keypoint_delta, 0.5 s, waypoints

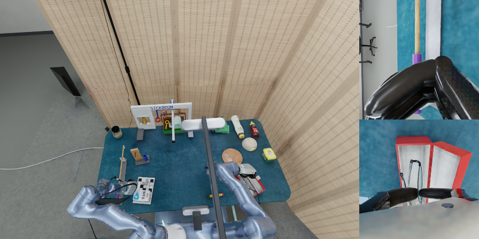R 415 1147 396, 21 97 -16, 92 -13 38, 0, tips -3 101 105, -21 102 137, -25 79 89, -39 79 74, -58 82 68. L -413 1164 347, -74 64 20, 66 74 7, 56, tips 6 86 131, 23 133 146, 24 77 86, 39 75 74, 56 75 66. Camera 1249, -2 79 62, 100 3 0

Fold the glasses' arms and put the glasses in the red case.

R500500500500500500500500500t500500500i500500500 L489511495493488517503492519t500500500i500501500
